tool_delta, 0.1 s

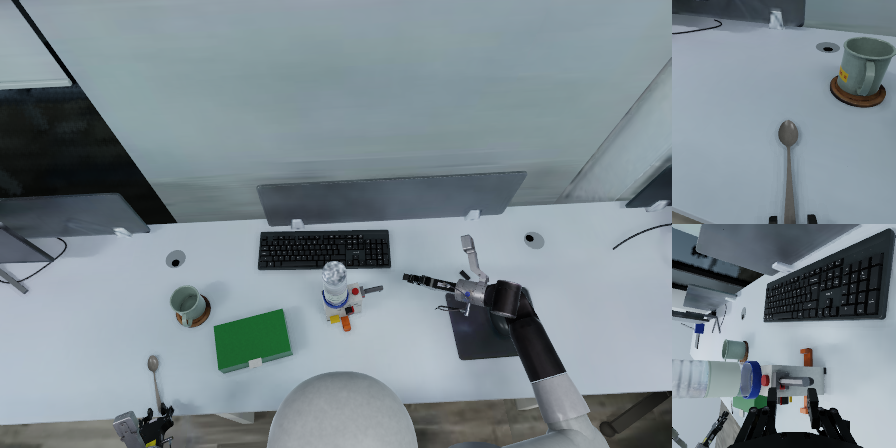R 186 1073 436, -82 42 39, 51 85 13, 29. L -519 1215 111, -31 58 76, 92 0 38, 28. Camera 1252, -2 87 50, 100 2 0

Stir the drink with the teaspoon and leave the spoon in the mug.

R500500500500500500501 L501500515499500500499
